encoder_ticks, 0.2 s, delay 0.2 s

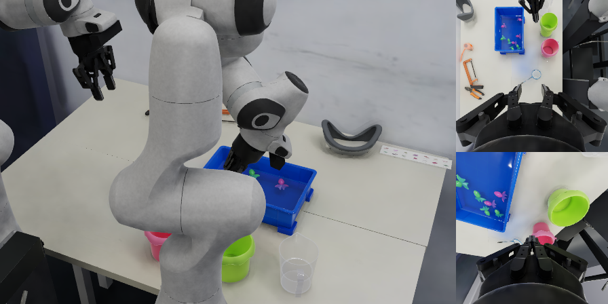R joints 17 10 -12 -148 47 136 -15, 372 -140 187, -21 45 -87, -91 -42 -1, 1. L joints -7 -24 4 -153 -16 129 51, 387 186 366, 1 -24 -97, -100 -2 0, 46. Camera -643 -614 1130, 73 33 -60, 41 -91 0
2247,2165,1915,369,2584,3600,1875,1,1967,1780,2097,306,1864,3521,2627,46

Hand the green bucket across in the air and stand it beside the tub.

2232,2178,1902,362,2569,3597,1839,41,1967,1778,2097,306,1863,3519,2627,46
